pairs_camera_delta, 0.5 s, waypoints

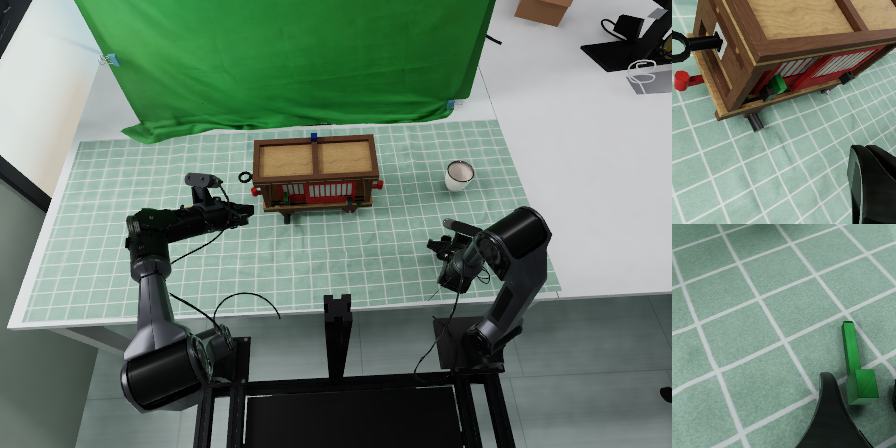R 324 50 1041, 28 -29 91, 93 32 -19, 34. L -191 -31 831, 59 -19 79, 81 13 -58, 0. Camera 951, 1 -48 -88

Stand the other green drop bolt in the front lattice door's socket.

R: position x=-1 y=-6 z=+1 rotation rx=+1.3 ry=-0.1 rz=+0.2 grip=+1 | L: position x=+0 y=+0 z=+0 rotation rx=+0.1 ry=-0.1 rz=+0.2
